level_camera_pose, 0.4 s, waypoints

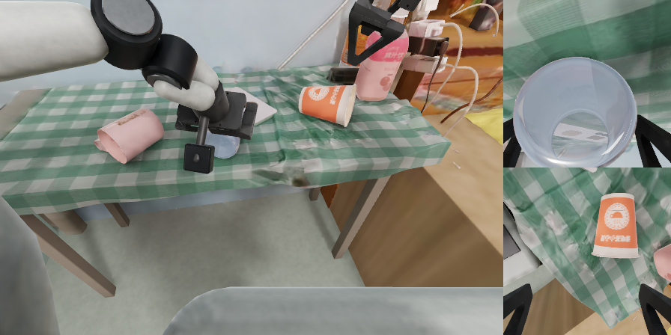R 170 141 405, -14 96 24, 44 -16 89, 89. L -57 300 392, 9 88 47, -98 -1 21, 89. Base. Camera 345, 0 72 69, 100 0 0
R542535351486596524544484589089 L486575348509588547402499521089 B500500500

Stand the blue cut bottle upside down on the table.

R542535351486596524544484588089 L486576349509588547402499520089
